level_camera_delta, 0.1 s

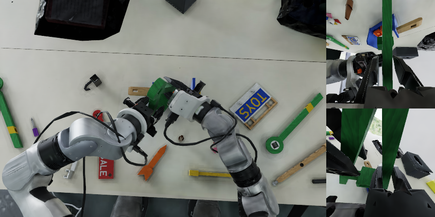R 5 692 230, -72 22 66, 55 -41 73, 16. L -21 686 177, 43 68 59, -80 -1 60, 30. Camera 834, 0 97 24, 100 0 0

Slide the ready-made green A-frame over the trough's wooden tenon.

R500500500500500500484 L500500500500500500498
